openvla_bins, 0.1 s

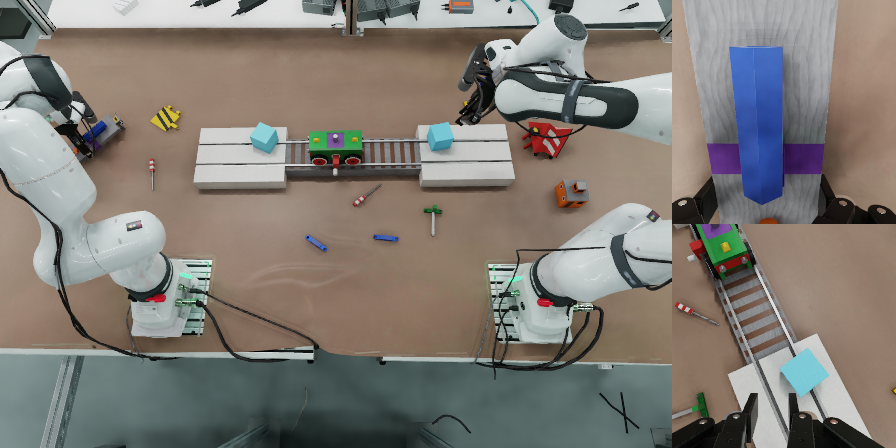R 340 -287 1063, -27 23 94, 42 -85 33, 29. L -845 -258 1343, -4 41 91, 64 72 -29, 77. Camera 1157, -2 -36 -93

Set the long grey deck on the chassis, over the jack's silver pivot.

128 128 128 128 128 128 82 128 124 118 128 128 128 106
